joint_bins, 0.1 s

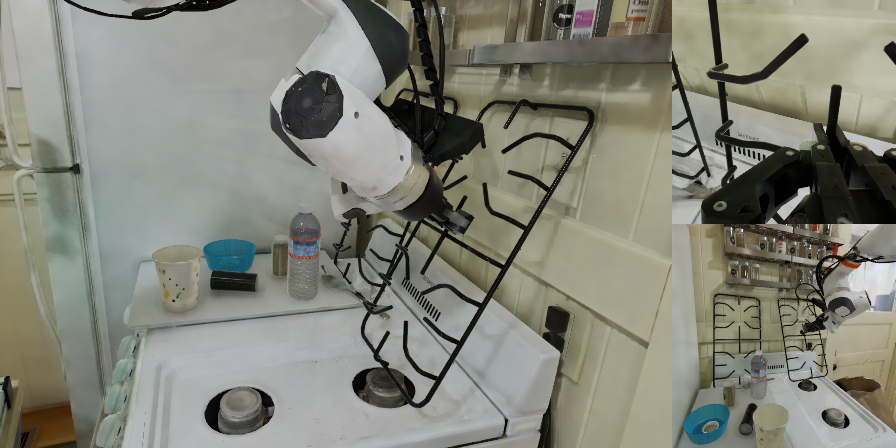R joints 17 11 -22 -118 105 158 74, 716 -40 249, 82 26 -51, 22 -96 -14, 8. Camera 255 -537 460, 44 84 -32, 89 -45 5

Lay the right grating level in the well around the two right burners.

129 123 128 121 106 128 151 0
